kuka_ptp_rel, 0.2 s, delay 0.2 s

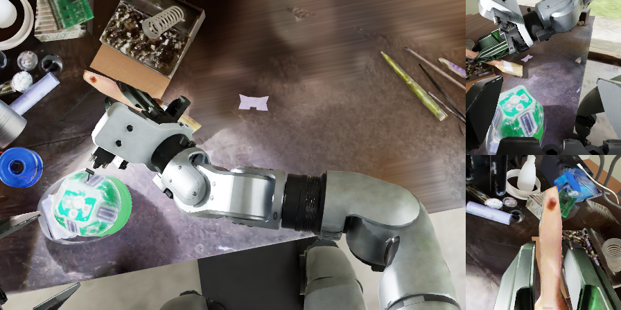R joints -62 -12 65 7 45 27 -33, 328 108 115, 75 53 -39, 65 -72 26, 19. L joints 17 39 38 -17 -35 8 -90, 156 188 182, 36 -90 -23, -93 -37 1, 80. Camera 165 -24 859, 10 1 -100, -14 -99 -3

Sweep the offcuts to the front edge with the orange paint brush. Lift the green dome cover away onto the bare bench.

R: PTP_REL {A1 0.01, A2 -0.38, A3 -0.08, A4 -0.80, A5 0.23, A6 0.39, A7 -0.35}
R: GRIP(0.0)
L: GRIP(81.8)
